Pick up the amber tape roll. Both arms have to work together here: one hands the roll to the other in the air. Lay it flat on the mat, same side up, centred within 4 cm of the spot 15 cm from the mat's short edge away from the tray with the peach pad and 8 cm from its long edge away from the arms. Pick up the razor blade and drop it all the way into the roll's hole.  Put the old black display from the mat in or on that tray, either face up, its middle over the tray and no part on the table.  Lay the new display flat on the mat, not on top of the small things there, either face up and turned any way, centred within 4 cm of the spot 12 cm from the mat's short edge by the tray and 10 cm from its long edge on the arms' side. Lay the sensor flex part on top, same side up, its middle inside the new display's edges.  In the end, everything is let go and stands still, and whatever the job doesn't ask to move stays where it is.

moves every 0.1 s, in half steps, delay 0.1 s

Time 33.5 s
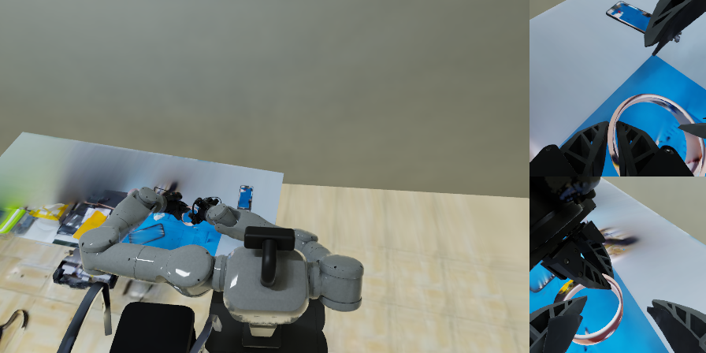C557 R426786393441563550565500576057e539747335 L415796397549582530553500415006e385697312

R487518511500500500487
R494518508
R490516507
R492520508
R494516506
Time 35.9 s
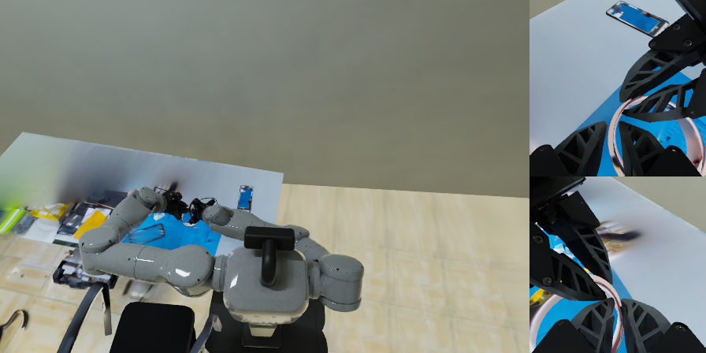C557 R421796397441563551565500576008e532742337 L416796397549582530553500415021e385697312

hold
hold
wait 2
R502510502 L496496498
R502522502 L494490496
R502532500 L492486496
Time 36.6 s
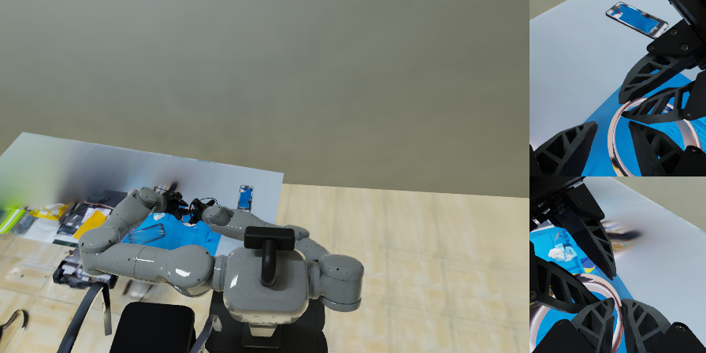C557 R421797397441563550565500576008e531742336 L415795397549582530553500415033e385697312

R500532496 L492486496
R500532498 L492486496
R498532498 L492486496
R500532498 L492486496
R500530498 L492486496
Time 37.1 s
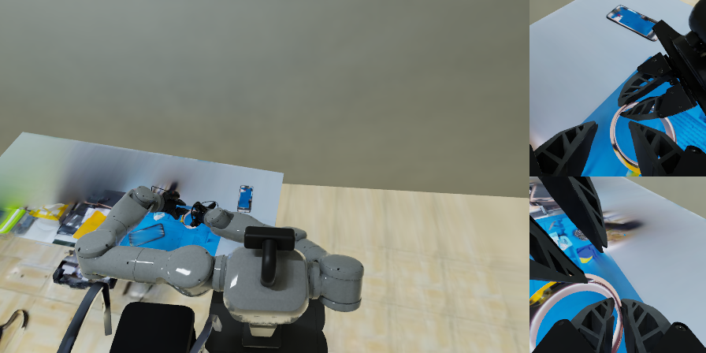C557 R421805397441563550565500576008e529743335 L414792396549582530553500415033e384696309

R500528498 L496492498
R500524498
R500516498
R500510500
R498504498500500500523
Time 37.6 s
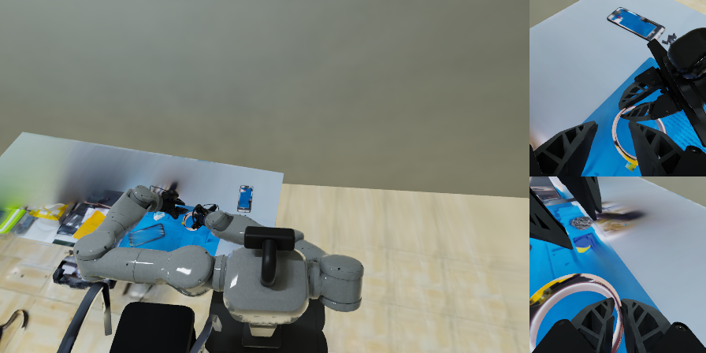C557 R421810397441563550565500576008e527742334 L413791396549582530553500415033e384696308

R500502498500500500523
R500500498500500500518
hold
hold
hold
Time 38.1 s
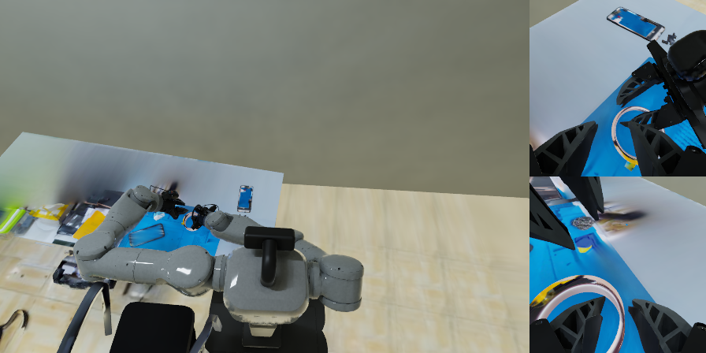C557 R421810397441563550565500576030e527743334 L413791396549582530553500415033e384696308

hold
R506492498
R510482494
R510474491
R510474491
R510478493
R508480494
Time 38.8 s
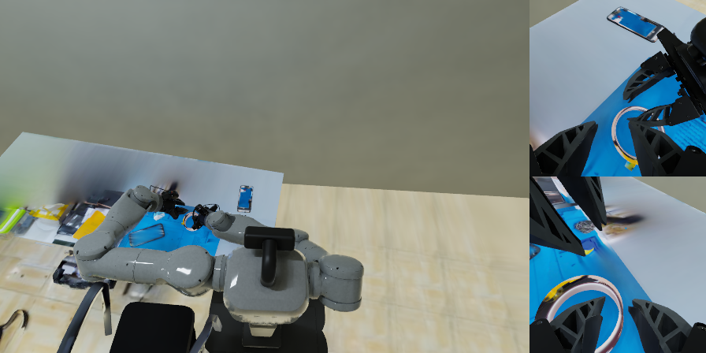C557 R423805395441563550565500576030e532744335 L413791396549582530553500415033e384696308

R508484494e519498511
R506484494500500502540e517498511
R508484498502498500540
R506486498500500500537
R506486498500500500518
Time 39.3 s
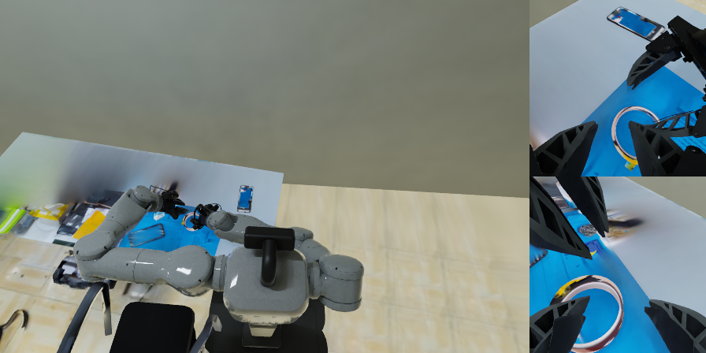C557 R425802393441563550565500576067e536745336 L413791396549582530553500415033e384696308

R504486498500500500507
R504488500
R504490500
R506490500
R506490500
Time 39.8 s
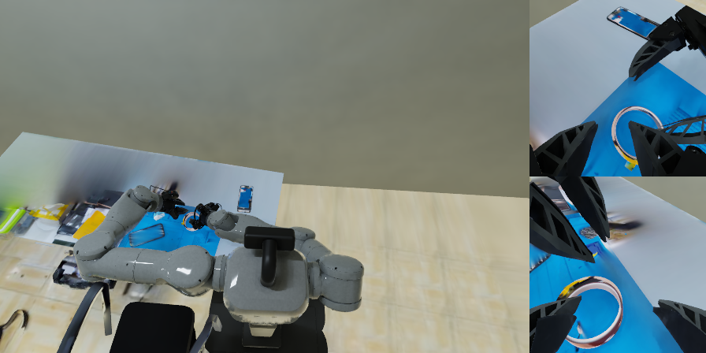C557 R426799393441563550565500576079e538745336 L413791396549582530553500415033e384696308

R504490498
R504490498
R504492498
R504492498
R504492498
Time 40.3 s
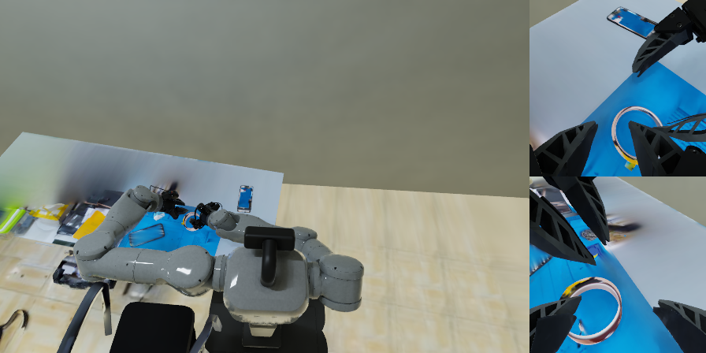C557 R427797392441563550565500576079e540746336 L413791396549582530553500415033e384696308

R504490498
R504492498
R502496500
hold
hold
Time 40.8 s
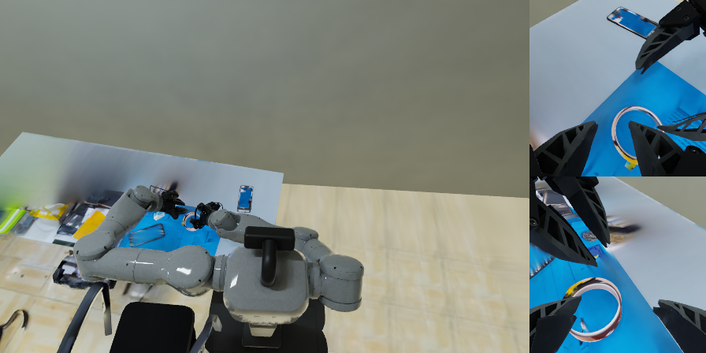C557 R428795391441563550565500576079e541746336 L413791396549582530553500415033e384696308

hold
R512502509498504502500e508502498
R542502532496512502500e526508497
R587502562490522504500e550514496
R634500591488532505500e572516494
R679494613488540505500e593518487
R718486621490546506500e607514479
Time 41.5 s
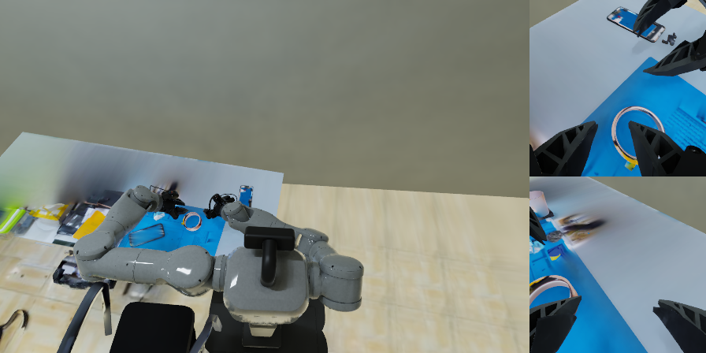C557 R448795405448565555577507564079e552748335 L413791396549582530553500415033e384696308

R752468623494550506500e618508472
R777452614500550502500e622500464
R790430598506550500500e620490458
R787414576510546496500e614480456
R768398551514540493500e604472455
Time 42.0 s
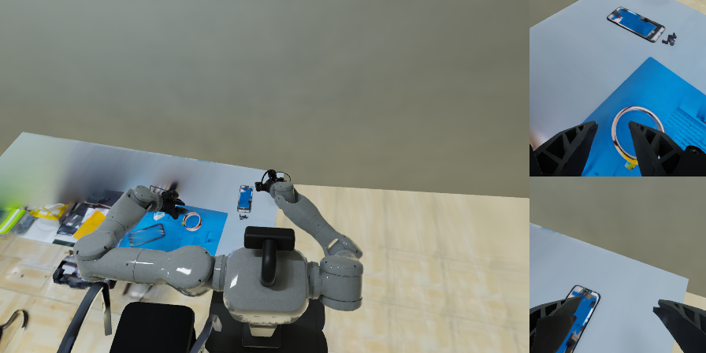C557 R513784432473566571596510527079e580748327 L413791396549582530553500415033e384696308

R735392530514534491500e590468456
R690398513515526489500e572470461
R638416505512518491500e554474471
R580448498508510494500e531484482
R532478498504504496500e512494491
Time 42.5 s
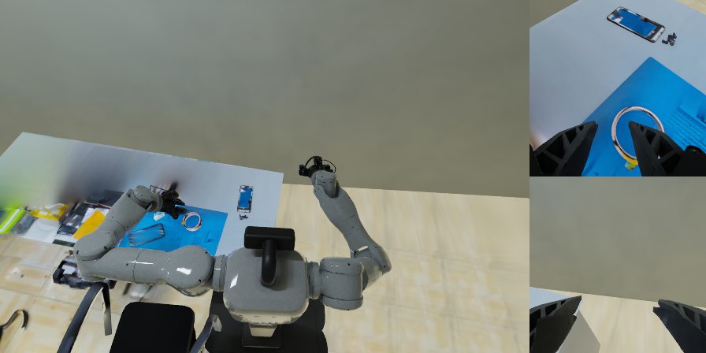C557 R562761438496558581600501504079e599742319 L413791396549582530553500415033e384696308

R506498498
hold
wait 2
L500502494498504502500e500500498
L505506476498510504500e498500492
L510512454498520508500e497500482
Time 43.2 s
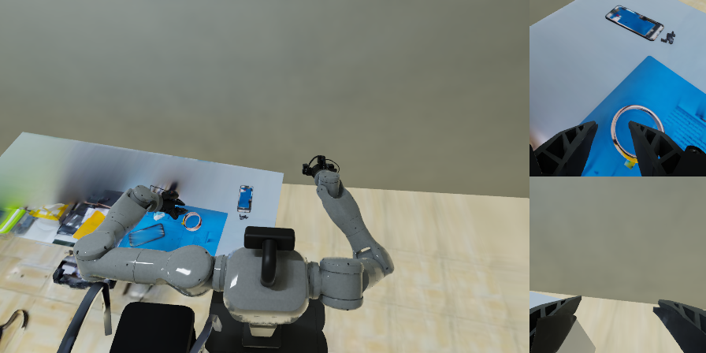C557 R564760438498557582600500503079e600741318 L413791395549582529551500414033e384696307

L517518433495528512500e497498474
L520518419495536514500e498500468
L523520407495542516500e498502464
L521522401495544516500e498506458
L521520401495546518500e500508456
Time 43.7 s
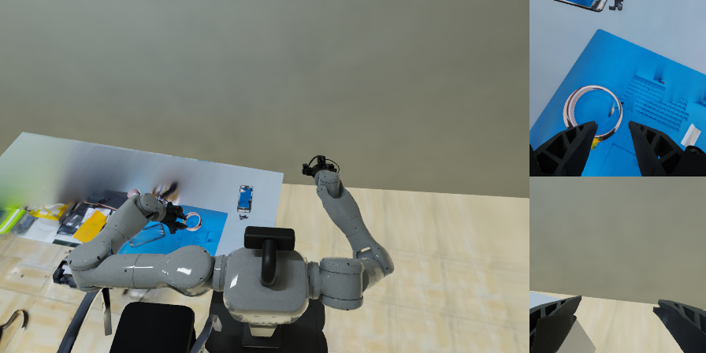C557 R564760438498557582600500503079e600741318 L416796375543590512523502403033e384696300

L519516407495546518500e502510456
L518512415497546518500e502512458
L514510427501544518500e504512458
L513506441501540516500e506514462
L510502452501534514500e506514468
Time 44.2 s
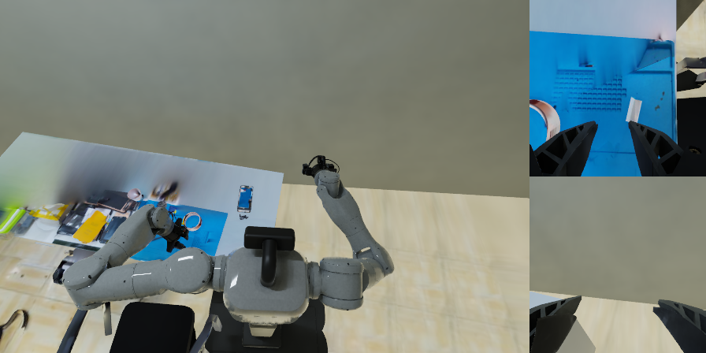C557 R564760438498557582600500503079e600741318 L418800354526596495482500402033e384699289

L510500466503528512500e505512472
L507500476504520510500e505510480
L507500486502512504500e503506488
L504500494e500502496
hold
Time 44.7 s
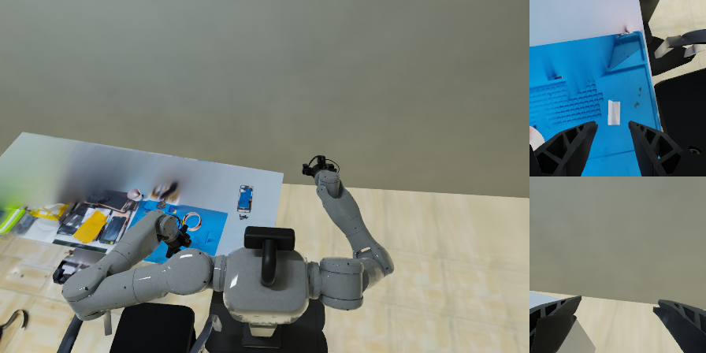C557 R564760438498557582600500503079e600741318 L419800348516598494464500407033e385701284

hold
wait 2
L500510498
L500520500
L498524500
L498524498
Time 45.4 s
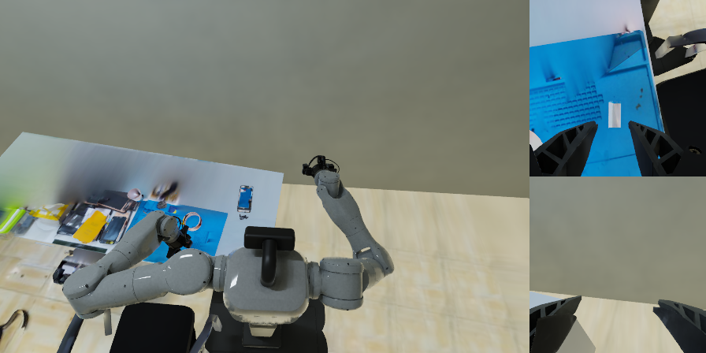C557 R564760438498557582600500503079e600741318 L419802348517598494463501407033e385701285

L498522498
L496518498
L496514498
L498514498
L498514498
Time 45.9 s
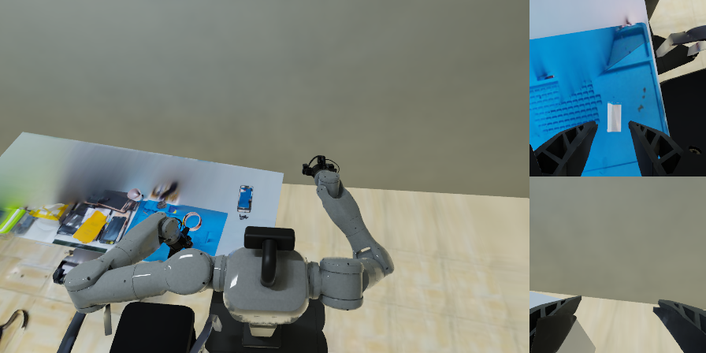C557 R564760438498557582600500503079e600741318 L419807348517598494463500407033e384700289

L498514498
L498512498
L498510498
L498510498
L500512498
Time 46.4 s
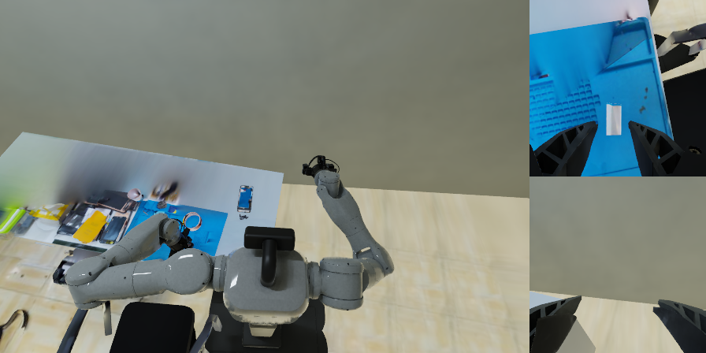C557 R564760438498557582600500503079e600741318 L419809348517598494463500407033e384699291

L500512498
L498512498
L498510498
L498510498
L498512498
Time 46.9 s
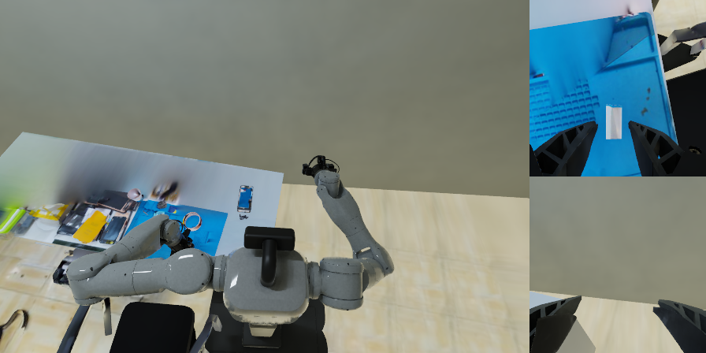C557 R564760438498557582600500503079e600741318 L419812348517598494463500407033e384699294

L498512498
L498508498
hold
hold
hold
